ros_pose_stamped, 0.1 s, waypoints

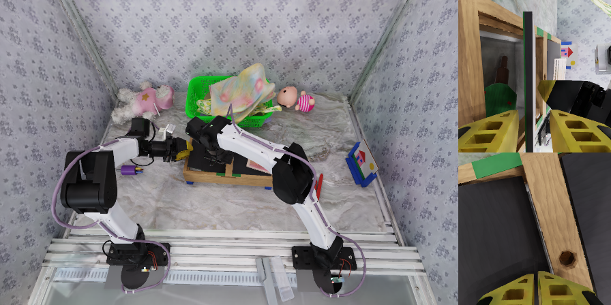R 324 35 97, 32 -11 -94, -31 -95 0, 0. L 334 155 128, 20 -91 -35, -2 -36 93, 23. Camera -171 -8 869, 56 2 -83, 3 -100 -1
right_pose: {position: {x: 0.3238, y: 0.0345, z: 0.0974}, orientation: {x: 0.973, y: -0.155, z: 0.169, w: 0.028}}
right_gripper: {position: 0.0000}
left_pose: {position: {x: 0.3341, y: 0.1553, z: 0.1278}, orientation: {x: 0.820, y: 0.049, z: 0.090, w: 0.563}}
left_gripper: {position: 0.0228}

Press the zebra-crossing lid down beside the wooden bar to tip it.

right_pose: {position: {x: 0.3248, y: 0.0365, z: 0.0949}, orientation: {x: 0.973, y: -0.153, z: 0.171, w: 0.025}}
left_pose: {position: {x: 0.3373, y: 0.1515, z: 0.1245}, orientation: {x: 0.816, y: 0.052, z: 0.088, w: 0.568}}
left_gripper: {position: 0.0223}
